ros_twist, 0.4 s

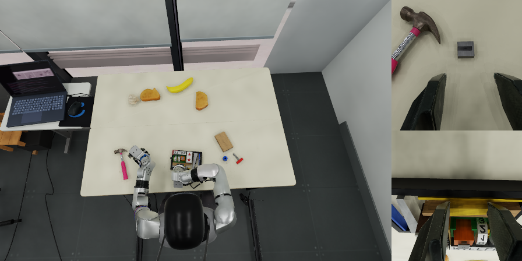R 257 32 24, 36 -7 -93, 15 99 -1, 35. L 352 272 40, 55 52 -65, 69 -73 0, 47. Camera 68 -35 1104, 35 -2 -94, -7 -100 0

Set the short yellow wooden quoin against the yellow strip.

right_twist: {linear: {x: 0.001, y: 0.004, z: 0.002}, angular: {x: -0.03, y: 0.00, z: -0.03}}
right_gripper: {position: 0.024}
left_twist: {linear: {x: 0.000, y: 0.000, z: 0.000}, angular: {x: 0.00, y: 0.00, z: 0.00}}
left_gripper: {position: 0.048}
